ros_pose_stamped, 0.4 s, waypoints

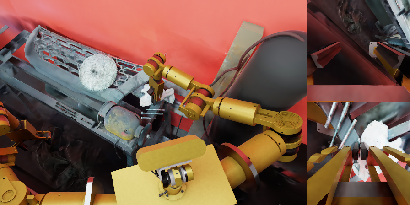R 530 -117 22, -2 7 -100, 95 30 0, 6. L 351 489 189, 2 0 -100, 0 -100 0, 91. Camera -170 87 1255, 49 -14 -86, -27 -96 0
right_pose: {position: {x: 0.5300, y: -0.1169, z: 0.0221}, orientation: {x: -0.590, y: -0.807, z: -0.022, w: 0.028}}
right_gripper: {position: 0.0057}
left_pose: {position: {x: 0.3515, y: 0.4890, z: 0.1891}, orientation: {x: 1.000, y: -0.001, z: 0.010, w: 0.000}}
left_gripper: {position: 0.0910}

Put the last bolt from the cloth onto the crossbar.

right_pose: {position: {x: 0.5290, y: -0.1172, z: 0.0434}, orientation: {x: -0.589, y: -0.807, z: -0.022, w: 0.029}}
right_gripper: {position: 0.0000}
left_pose: {position: {x: 0.3514, y: 0.4891, z: 0.1891}, orientation: {x: 1.000, y: -0.001, z: 0.010, w: 0.000}}
